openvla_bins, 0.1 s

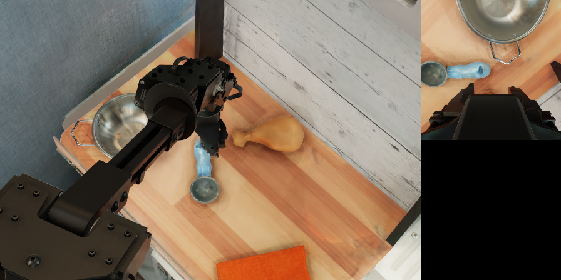R 3 -18 805, 6 26 96, -8 -96 27, 39. Camera 774, 0 -44 -90

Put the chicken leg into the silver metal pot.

133 126 130 123 130 127 203
